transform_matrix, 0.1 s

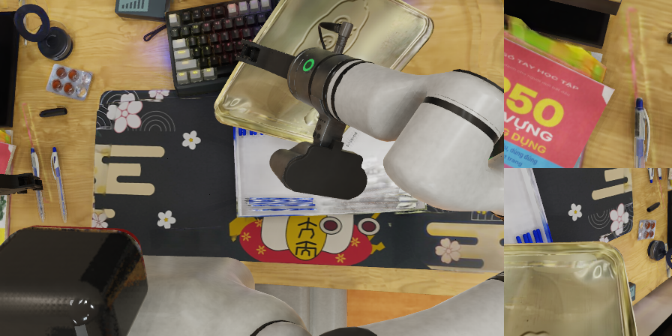R 337 -111 255, 42 56 -72, 11 75 65, 2. L 178 327 35, 0 0 -100, 21 -98 0, 24. Camera 141 -208 854, 8 16 -98, 1 -99 -16
right matrix: -0.900 0.108 0.422 0.337 0.351 0.754 0.555 -0.111 -0.259 0.648 -0.716 0.255; gripper: 0.002
left matrix: 0.979 0.205 -0.002 0.178 0.205 -0.979 -0.001 0.327 -0.002 0.000 -1.000 0.035; gripper: 0.024

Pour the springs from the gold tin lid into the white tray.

right matrix: -0.885 0.280 0.371 0.352 0.435 0.781 0.448 -0.072 -0.164 0.558 -0.814 0.241; gripper: 0.000
left matrix: 0.979 0.205 -0.002 0.178 0.205 -0.979 -0.002 0.327 -0.003 0.001 -1.000 0.035
